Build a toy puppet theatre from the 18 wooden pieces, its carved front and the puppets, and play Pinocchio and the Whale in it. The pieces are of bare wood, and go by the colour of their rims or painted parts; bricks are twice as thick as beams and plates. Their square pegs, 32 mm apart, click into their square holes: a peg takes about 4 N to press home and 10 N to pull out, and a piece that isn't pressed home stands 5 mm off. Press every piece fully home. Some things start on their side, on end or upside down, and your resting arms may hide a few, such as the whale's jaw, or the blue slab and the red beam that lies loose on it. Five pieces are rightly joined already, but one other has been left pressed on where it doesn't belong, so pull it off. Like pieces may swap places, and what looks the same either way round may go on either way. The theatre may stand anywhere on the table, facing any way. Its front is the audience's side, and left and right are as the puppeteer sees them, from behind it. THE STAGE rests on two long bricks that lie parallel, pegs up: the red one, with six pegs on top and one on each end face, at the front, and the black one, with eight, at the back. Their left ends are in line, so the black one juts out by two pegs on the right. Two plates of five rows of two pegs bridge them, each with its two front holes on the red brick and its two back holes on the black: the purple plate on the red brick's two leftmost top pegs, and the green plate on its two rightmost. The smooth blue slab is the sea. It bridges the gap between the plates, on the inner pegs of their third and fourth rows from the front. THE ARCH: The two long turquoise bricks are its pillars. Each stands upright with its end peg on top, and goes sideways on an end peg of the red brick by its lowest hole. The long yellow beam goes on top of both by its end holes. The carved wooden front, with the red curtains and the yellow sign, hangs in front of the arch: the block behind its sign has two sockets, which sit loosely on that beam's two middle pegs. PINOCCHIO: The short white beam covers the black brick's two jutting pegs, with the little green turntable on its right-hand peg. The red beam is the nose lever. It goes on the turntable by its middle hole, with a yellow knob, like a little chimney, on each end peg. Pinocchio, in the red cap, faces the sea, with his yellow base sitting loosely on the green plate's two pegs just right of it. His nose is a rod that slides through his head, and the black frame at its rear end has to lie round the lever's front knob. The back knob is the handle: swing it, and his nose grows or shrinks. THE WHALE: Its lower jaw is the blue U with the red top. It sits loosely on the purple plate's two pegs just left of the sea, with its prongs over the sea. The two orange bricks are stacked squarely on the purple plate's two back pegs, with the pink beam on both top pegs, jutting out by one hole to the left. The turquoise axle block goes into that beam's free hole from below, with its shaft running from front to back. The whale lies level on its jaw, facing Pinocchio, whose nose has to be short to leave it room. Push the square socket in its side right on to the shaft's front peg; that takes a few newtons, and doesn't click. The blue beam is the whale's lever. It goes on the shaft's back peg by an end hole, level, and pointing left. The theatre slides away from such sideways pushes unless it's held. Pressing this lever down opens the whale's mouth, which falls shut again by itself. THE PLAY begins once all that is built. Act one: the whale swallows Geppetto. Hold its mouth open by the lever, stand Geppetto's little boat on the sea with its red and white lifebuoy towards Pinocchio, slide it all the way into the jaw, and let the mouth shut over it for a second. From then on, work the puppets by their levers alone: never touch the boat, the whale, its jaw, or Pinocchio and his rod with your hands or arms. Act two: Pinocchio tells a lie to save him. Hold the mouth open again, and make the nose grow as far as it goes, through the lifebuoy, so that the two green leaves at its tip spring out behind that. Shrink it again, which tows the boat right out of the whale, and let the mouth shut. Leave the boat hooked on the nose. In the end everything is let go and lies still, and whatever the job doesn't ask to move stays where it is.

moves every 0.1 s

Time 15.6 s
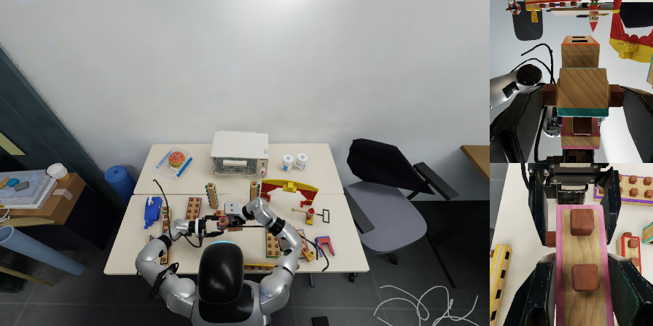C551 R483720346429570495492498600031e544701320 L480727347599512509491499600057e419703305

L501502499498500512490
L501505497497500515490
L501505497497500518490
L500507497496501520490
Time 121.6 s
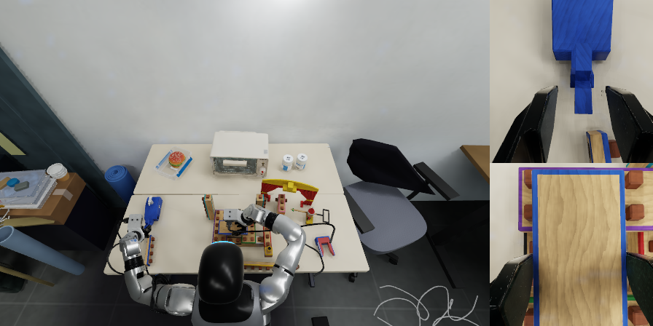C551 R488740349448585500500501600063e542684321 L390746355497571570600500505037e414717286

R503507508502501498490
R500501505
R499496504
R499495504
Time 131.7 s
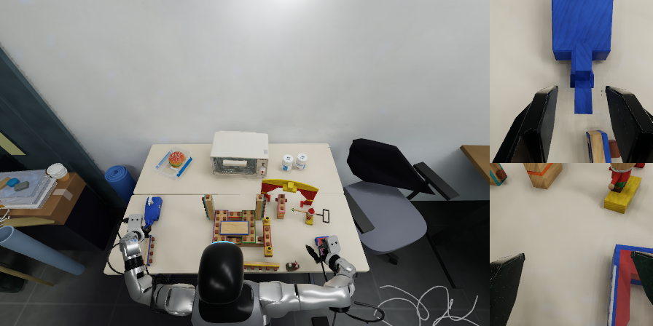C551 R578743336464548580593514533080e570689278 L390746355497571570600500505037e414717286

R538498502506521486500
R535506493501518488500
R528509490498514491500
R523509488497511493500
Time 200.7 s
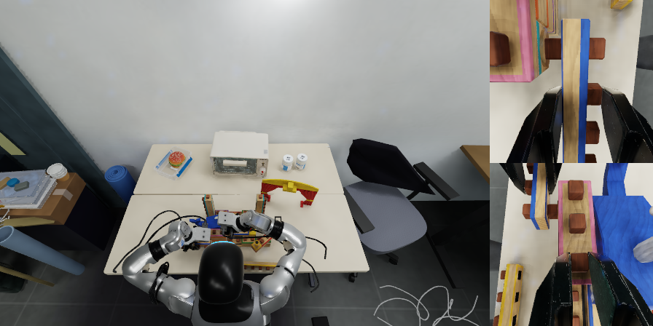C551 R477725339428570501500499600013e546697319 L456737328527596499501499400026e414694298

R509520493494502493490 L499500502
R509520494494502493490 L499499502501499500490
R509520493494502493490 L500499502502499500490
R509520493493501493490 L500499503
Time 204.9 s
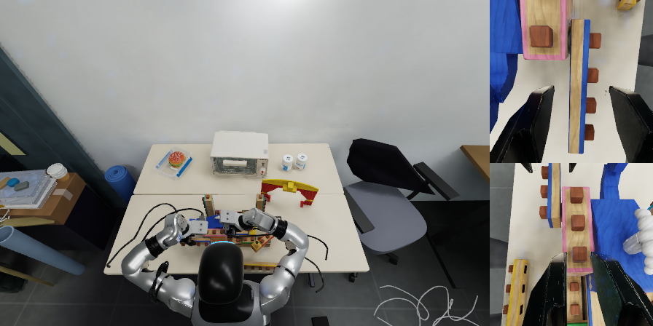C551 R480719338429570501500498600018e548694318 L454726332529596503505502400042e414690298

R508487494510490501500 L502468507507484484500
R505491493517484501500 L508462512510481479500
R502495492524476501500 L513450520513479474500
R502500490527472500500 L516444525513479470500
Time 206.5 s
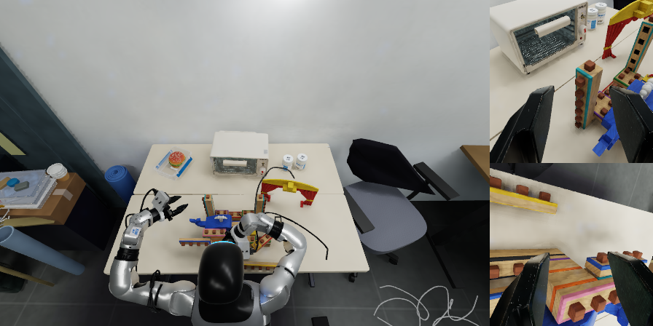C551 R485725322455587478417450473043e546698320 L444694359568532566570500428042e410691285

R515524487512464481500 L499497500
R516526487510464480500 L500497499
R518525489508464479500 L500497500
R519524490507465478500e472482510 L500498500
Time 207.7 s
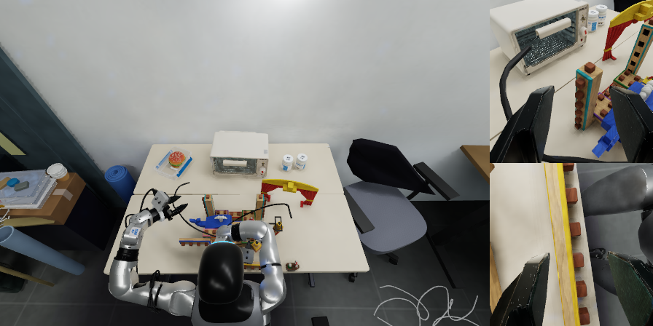C551 R499746313539592493488498401043e515690325 L444694359568531567570499429042e410691285

R509504503501492492500e487493497
R507504503501493493500e487493497
R506503504501496495500
R505502502500499497500
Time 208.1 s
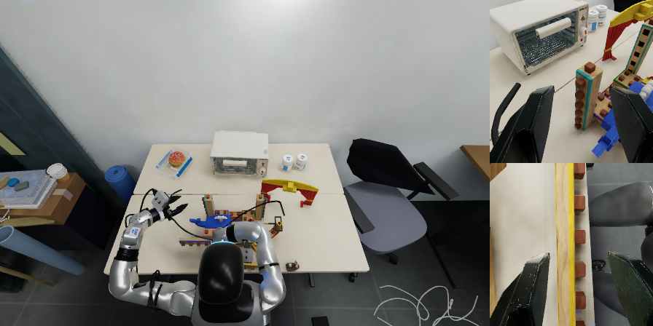C551 R500747314544590497496498400043e511688324 L444694359568531567570499429042e410691285

R504500502
R504500502
R504500502
R504500502
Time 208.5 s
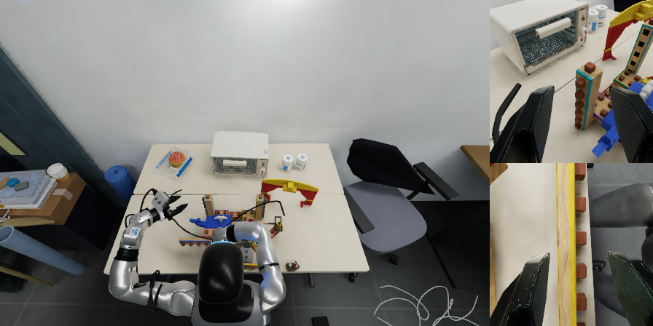C551 R500747314545589497496499400043e511688324 L444694359568531567570499429042e410691285

R503500502
R502500502
hold
hold
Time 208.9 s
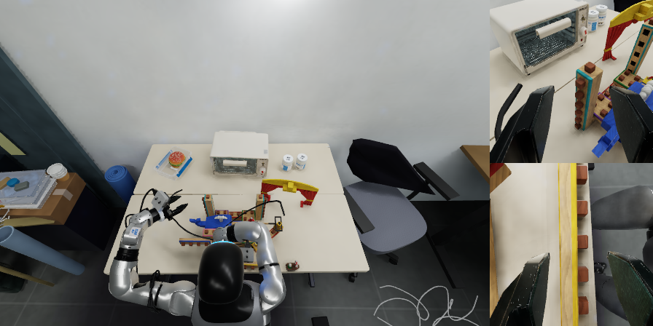C551 R501747314546589497496499400043e512689324 L444694359568531567570499429042e410691285

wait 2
R503509500
R507518500
R507523500
R506521501
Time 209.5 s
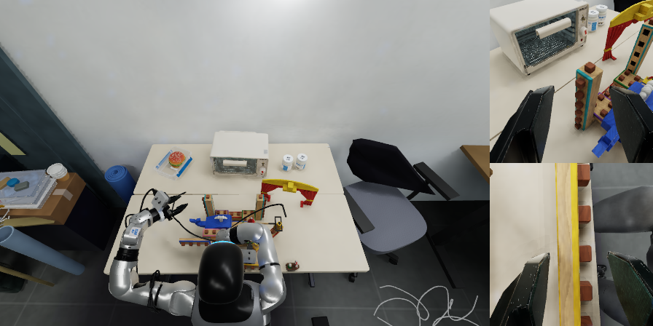C551 R504753314546589496495498400043e513694325 L444694359568531567570499429042e410691285

R503516501e501509500
R502512500e499503500
R501508502
R501506500
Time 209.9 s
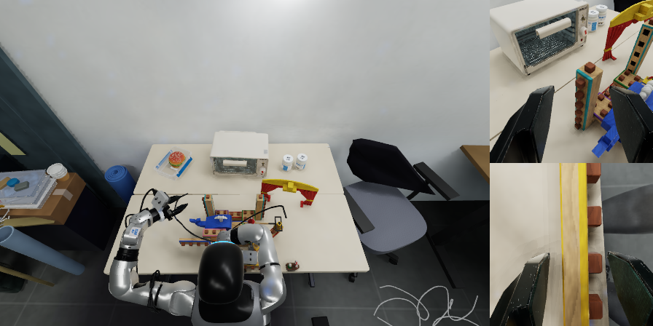C551 R505756315545589497495500400043e514696325 L444694359568531567570499429042e410691285

R500504498500499500469
R500503497500499500470
R500502497499499500482
R500501497499499500487
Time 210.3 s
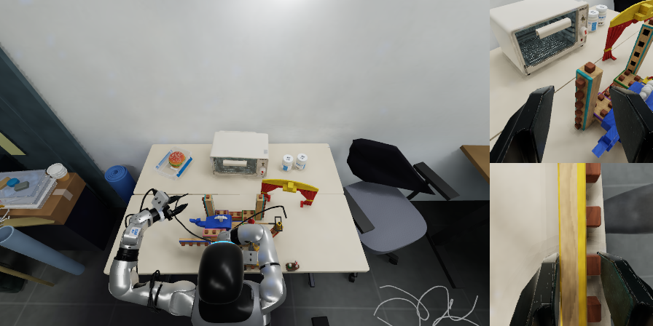C551 R505757315545589498495500400027e514696325 L444694359568531567570499429042e410691285

R500501497499499500487
R500502497499499500487
R500493498
R499483498
R498476498500504503490
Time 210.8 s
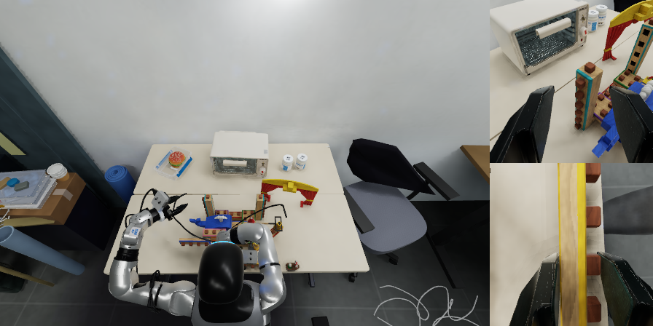C551 R505753315545589499496501400027e515692325 L444694359568531567570499429042e410691285

R498474497500508507490
R492470496501514516490
R485464497503517524490e538468496
R479461500504519530490e545471491
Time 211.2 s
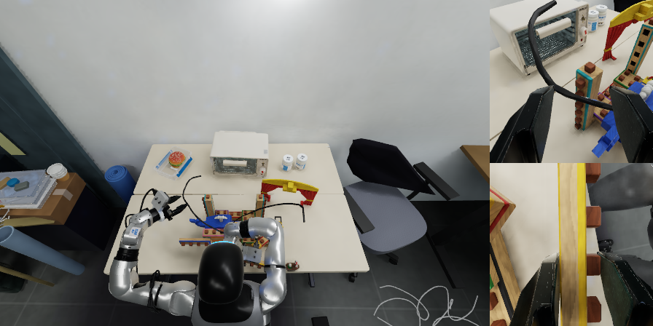C551 R503742316526596495477501403027e525683324 L444694359568531567570499429042e410691285

R475460504506518533490
R475462509505521533490
R476463513504524532490
R478467516500527530490
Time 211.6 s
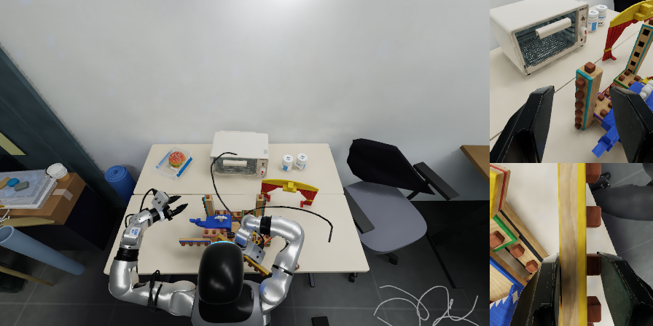C551 R496730319488599498451492413027e541678320 L444694359568531567570499429042e410691285

R480469518498529529490
R483471520494531528490
R485472521492531528490
R486473523490531529490
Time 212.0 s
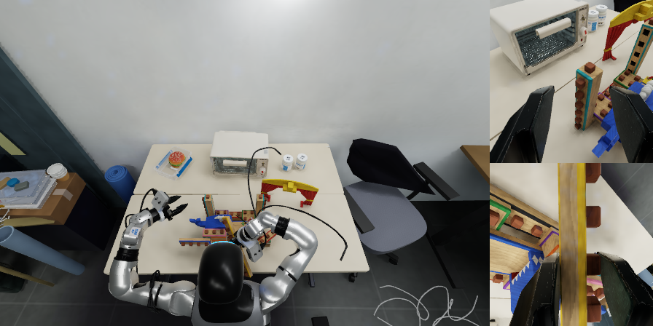C551 R492722326458591501429467438027e551680314 L444694359568531567570499429042e410691285

R487473525490531529490
R488473526489530530490
R489472527489529530490
R491471529490528531490
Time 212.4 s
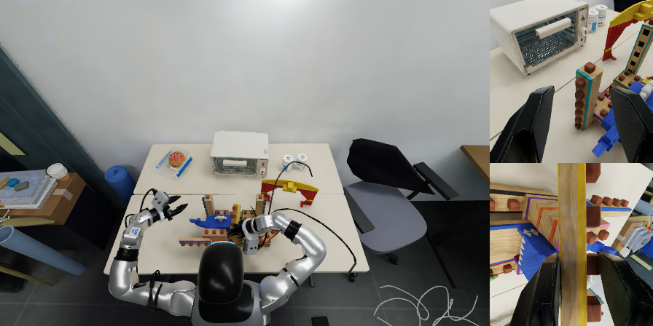C551 R489715335432573509428436473027e558683309 L444694359568531567570499429042e410691285

R492469531491527532490e511513489
R494469534494527533490e510514491
R495466537496527534490
R499464543501530532490
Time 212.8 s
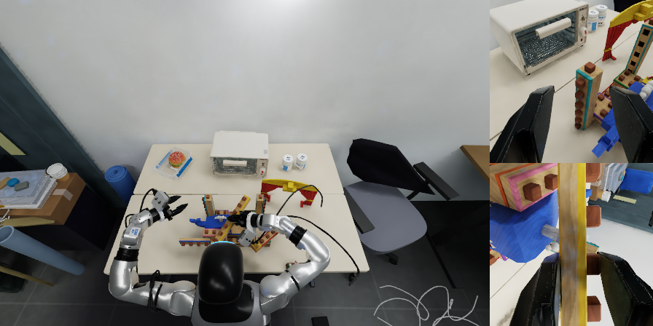C551 R486708346416546529452412502027e561688306 L444694359568531567570499429042e410691285

R503467547503531531490
R509471550508534528490
R512473551511535525490
R514477545514534520490
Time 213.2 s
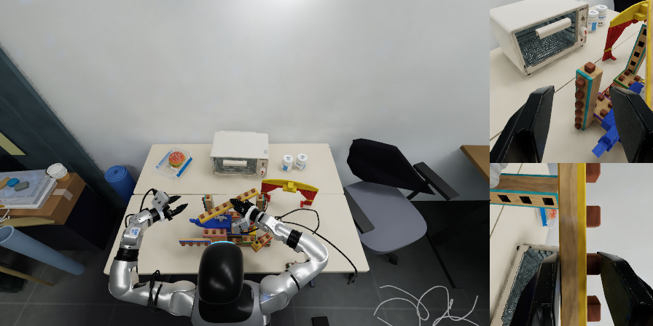C551 R488700363424518563485402510027e560692307 L444694359568531567570499429042e410691285

R517480540515534517490
R518489530512531511490
R517494522510528507490
R513500513507519503490
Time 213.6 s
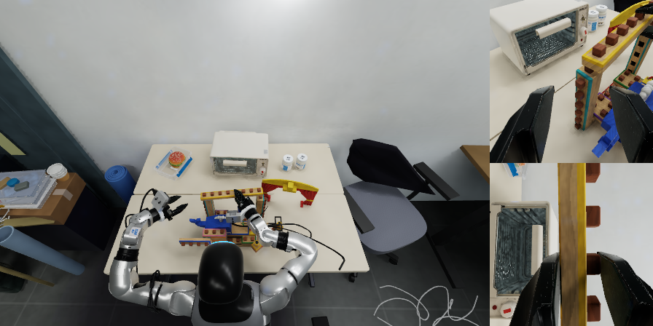C551 R492700373448504586499400503027e554699313 L444694359568531567570499429042e410691285

R508504507506511502490
R505499503505505501490e497510500
R502496501504502501490
R502490501504501501490
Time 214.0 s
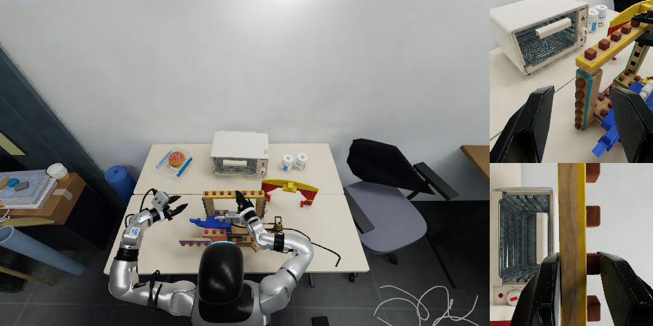C551 R493704374454503589499400502027e552702314 L444694359568531567570499429042e410691285

R501488501504500501490
R500489501504500501490
R501489501504500501490
R501491500503500501490
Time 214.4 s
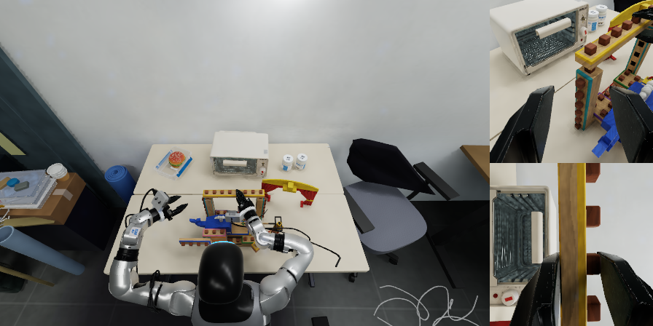C551 R493702374454500589499400500027e552702314 L444694359568531567570499429042e410691285

R500494500
R500497500
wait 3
R500501499
R500503499
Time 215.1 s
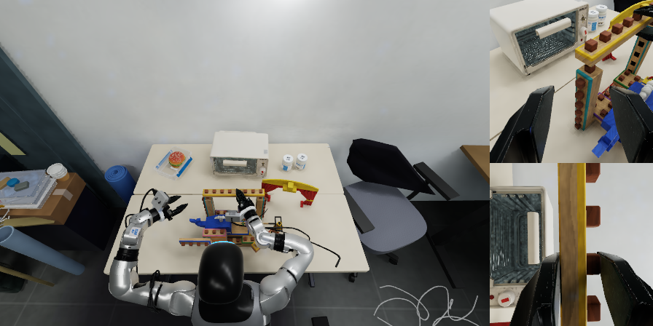C551 R493701374454499589500400499027e553702314 L444694359568531567570499429042e410691285

R500505498
R500507498
R500508498
R500508498500501500490
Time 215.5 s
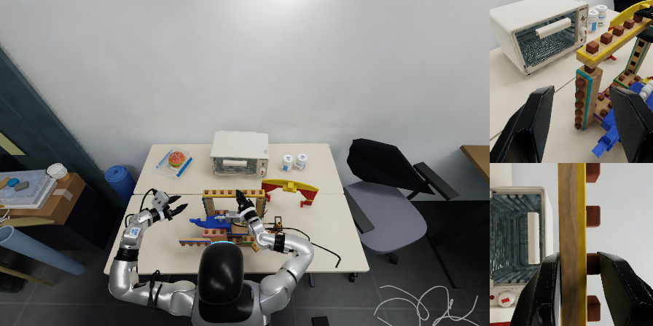C551 R493702374454498589500400498027e553703314 L444694359568531567570499429042e410691285

R500508498
R499506498
R498506499
R498506499
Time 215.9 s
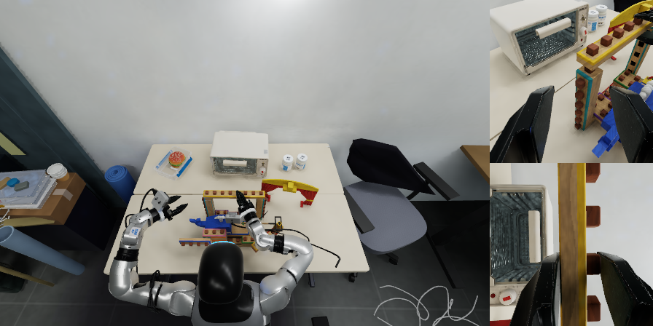C551 R494703373455497589500400497027e553703314 L444694359568531567570499429042e410691285

R498506500
R499505500
R499505500
R499504499
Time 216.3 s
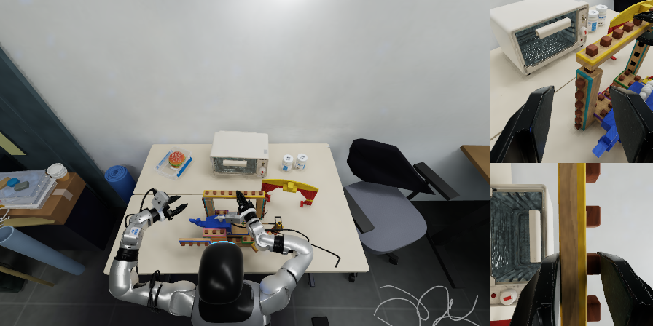C551 R494703373455497589500400497027e552704314 L444694359568531567570499429042e410691285

R499504499
R499503499
R499502500
hold
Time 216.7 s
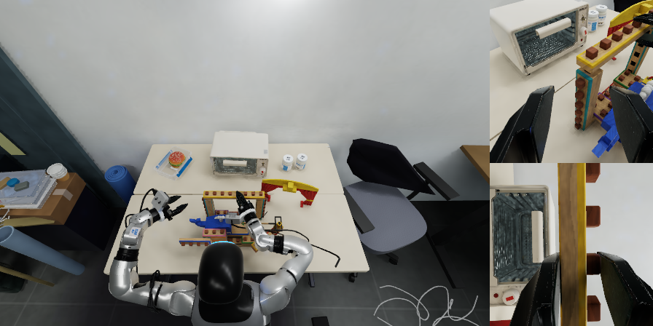C551 R493704373455498589500400498027e552704314 L444694359568531567570499429042e410691285

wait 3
R500502500
R500503500499499500490
R500503500
hold
R500502500499500500490
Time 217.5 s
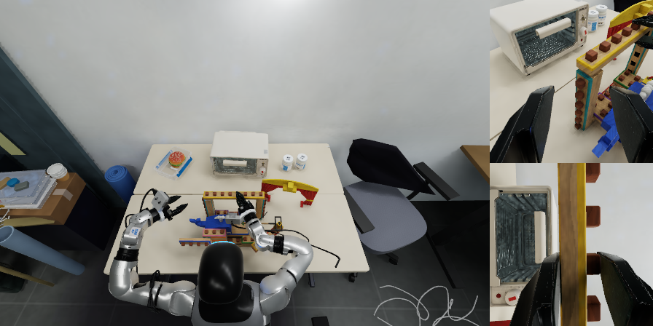C551 R493705373455499589500400499027e552704314 L444694359568531567570499429042e410691285

R500503500498500499490
R501507500
R501510500497500499490
R501512499496500499490
R501515499495500498490
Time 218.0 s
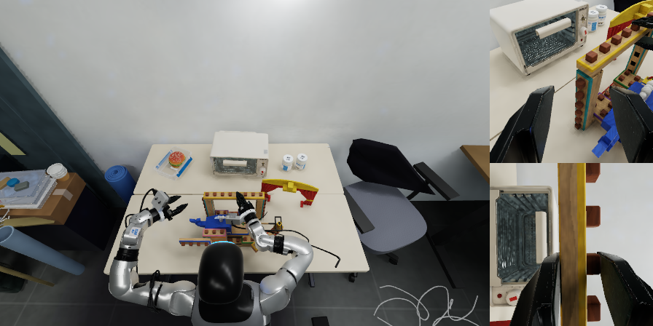C551 R493706373454499589500400499027e553705314 L444694359568531567570499429042e410691285

R501519499493501498490
R502524499492501497490
R502529498490501497490
R502534498488500496490
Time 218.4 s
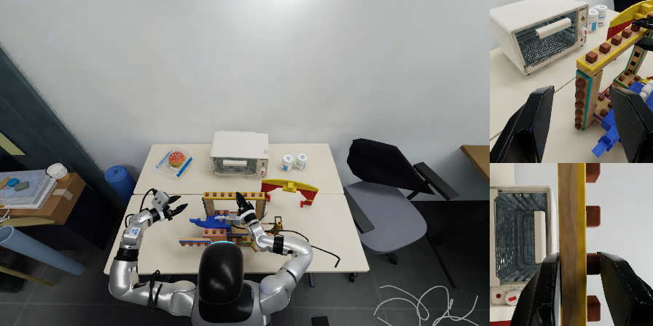C551 R493706373455497589500400497027e552705314 L444694359568531567570499429042e410691285

R503535498487500496490
R503536497486500495490
R503536496486501495490
R504538496485501495490
R505541496484501495490
R504543495483501495490
R505545495482501494490
R505544495483501494490
R504544495483501494490
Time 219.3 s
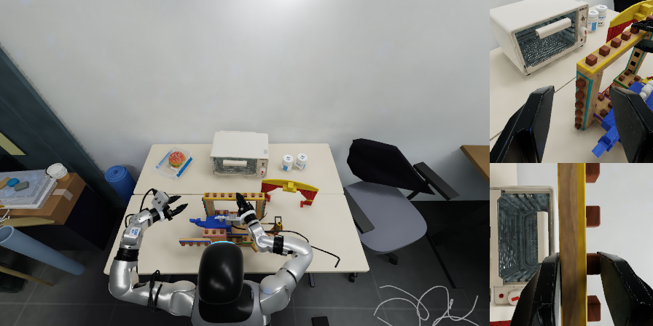C551 R493707373455498589500400498027e552705313 L444694359568531567570499429042e410691285

R505544495483501494490
R504544495483501495490
R504544495483501495490
R504544495483501494490
R504544495482501494490
R504544494482500495490
R502528497489500497490
R500512499495500499490
R501508500497501499490
R501506500498501499490
R501502500499500499490
R500498500501500500490
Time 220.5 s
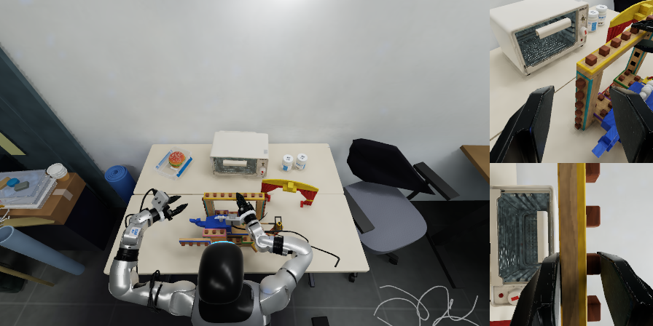C551 R493707373455498589500400498027e552705314 L444694359568531567570499429042e410691285

R500499500501500500519
R501500500500500500519
R501500500500500500513
hold
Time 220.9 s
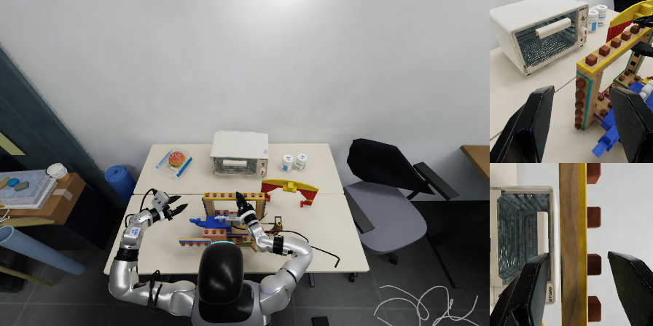C551 R493707373455498589500400498044e553705313 L444694359568531567570499429042e410691285

hold
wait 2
R496499498500494500500
R491498494500488500500
R486498491499482500500
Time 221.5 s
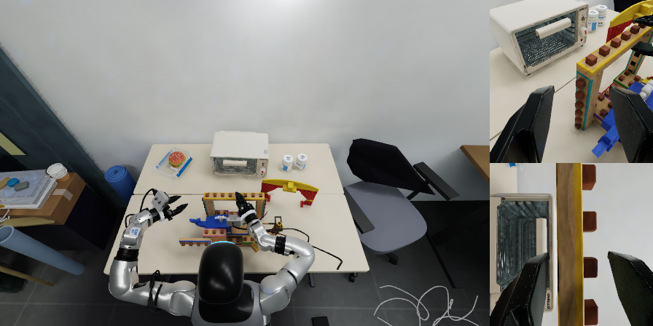C551 R492707372447498585500400497044e554704312 L444694359568531567570499429042e410691285

R482499489499479500500
R481500488499477500500
R481501488499477500500
R482500488499477500500
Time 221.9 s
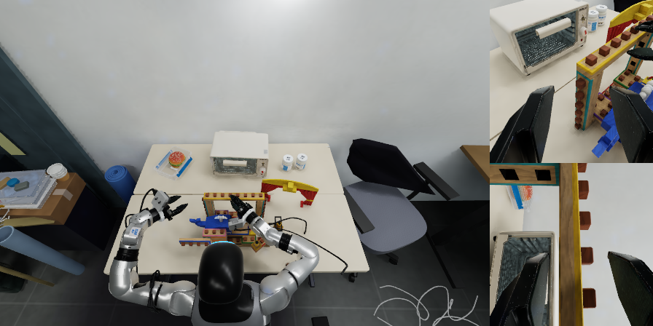C551 R486707368427498568500400497044e557702311 L444694359568531567570499429042e410691285

R483498489499477501500
R486496489499481501500
R488495489498484501500
R490489488498490501500
